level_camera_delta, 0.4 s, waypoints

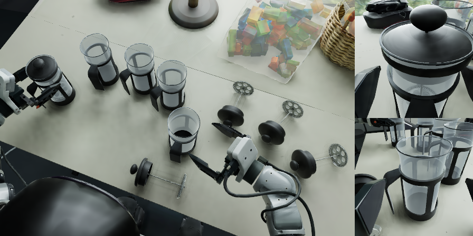R 59 563 185, -78 15 61, 62 0 78, 83. L -332 577 360, 59 16 79, 80 -1 -60, 82. Camera 686, 0 92 39, 100 0 0

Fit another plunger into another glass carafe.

R501499500500500500501 L498496502502499500501
